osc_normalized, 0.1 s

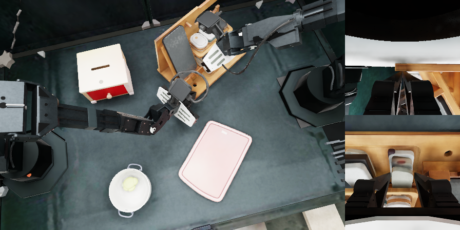R 181 -162 59, 37 23 -90, -52 86 1, 41. L 89 -81 23, 48 -77 -41, 85 53 -1, 0. Camera -181 22 665, 32 -3 -95, -22 -97 -5

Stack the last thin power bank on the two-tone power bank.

[-0.011, -0.005, 0.033, 0.000, 0.000, 0.000, -0.91, 0.000, 0.000, 0.000, 0.000, 0.000, 0.000, 1.00]
